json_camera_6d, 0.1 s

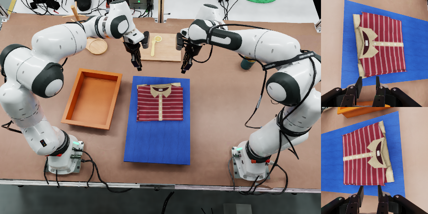R 126 -204 1209, -28 68 68, 4 -70 71, 32. L -115 -218 1213, 22 70 68, -4 70 -71, 31. Camera 1282, 2 -40 -92
{"right": {"position": [0.126, -0.204, 1.209], "rotation": [-0.958, -0.227, -0.174, 0.037, -0.701, 0.712], "gripper": 0.032}, "left": {"position": [-0.115, -0.218, 1.213], "rotation": [0.975, -0.126, -0.181, -0.042, 0.702, -0.711], "gripper": 0.031}}

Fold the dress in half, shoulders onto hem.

{"right": {"position": [0.126, -0.205, 1.209], "rotation": [-0.958, -0.229, -0.175, 0.038, -0.702, 0.711], "gripper": 0.031}, "left": {"position": [-0.115, -0.219, 1.213], "rotation": [0.975, -0.125, -0.182, -0.043, 0.702, -0.711], "gripper": 0.031}}
